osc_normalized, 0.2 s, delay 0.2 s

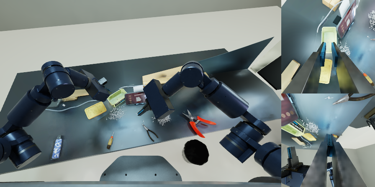R 422 2 130, -21 61 -76, -94 -34 0, 0. L 547 170 130, 31 -37 -88, -76 -64 0, 13. Base. Head 0 57. Camera 157 -1 720, 54 0 -84, 0 -100 0

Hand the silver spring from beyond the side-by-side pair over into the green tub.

[0.000, 0.000, 0.000, 0.000, 0.000, 0.000, 1.00, -0.126, -0.145, -0.036, -0.058, -0.028, -0.112, 0.75, 0.000, 0.000, 0.000, 0.000, 0.000]
